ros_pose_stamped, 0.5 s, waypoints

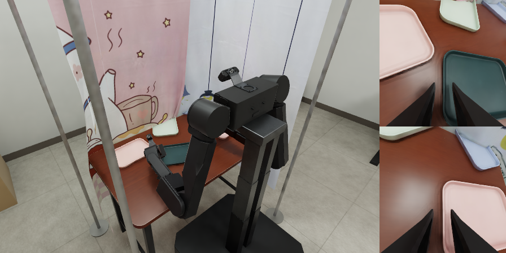R 330 -171 42, 70 -13 -70, 12 -95 29, 32. L 369 215 39, 52 -48 -71, -40 -87 30, 32. Camera -492 696 892, 64 -52 -56, -64 -77 0
right_pose: {position: {x: 0.3296, y: -0.1711, z: 0.0418}, orientation: {x: 0.915, y: 0.112, z: 0.369, w: 0.114}}
right_gripper: {position: 0.0317}
left_pose: {position: {x: 0.3694, y: 0.2148, z: 0.0390}, orientation: {x: 0.913, y: -0.147, z: 0.317, w: 0.213}}
left_gripper: {position: 0.0319}

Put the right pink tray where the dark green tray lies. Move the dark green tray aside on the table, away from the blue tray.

right_pose: {position: {x: 0.3284, y: -0.1734, z: 0.0345}, orientation: {x: 0.915, y: 0.119, z: 0.368, w: 0.116}}
right_gripper: {position: 0.0318}
left_pose: {position: {x: 0.3720, y: 0.2121, z: 0.0339}, orientation: {x: 0.912, y: -0.146, z: 0.319, w: 0.213}}
left_gripper: {position: 0.0317}
